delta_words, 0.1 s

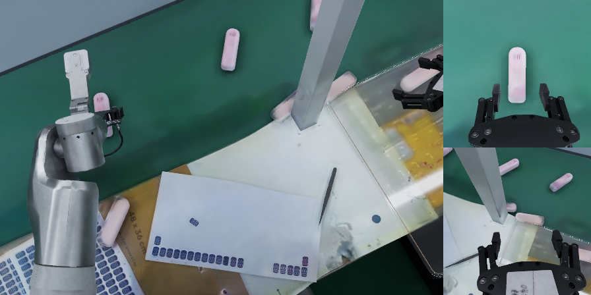R 321 816 426, -62 58 53, 65 0 76, 70. L -240 984 436, -11 82 56, 98 0 20, 53. Camera 1049, 0 94 35, 100 0 0

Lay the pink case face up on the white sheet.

L left 4 down 23 away 19 cw 1 close 3
